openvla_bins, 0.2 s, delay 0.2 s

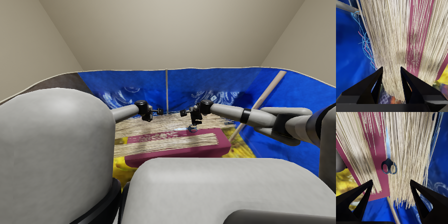R 191 56 712, -1 57 82, -4 -82 57, 90. L -142 49 711, -2 52 85, 5 85 -52, 42. Base. Camera 697, 0 -69 -72

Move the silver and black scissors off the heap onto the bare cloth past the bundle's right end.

128 128 128 128 128 128 253 128 128 128 128 128 128 118 135 131 128
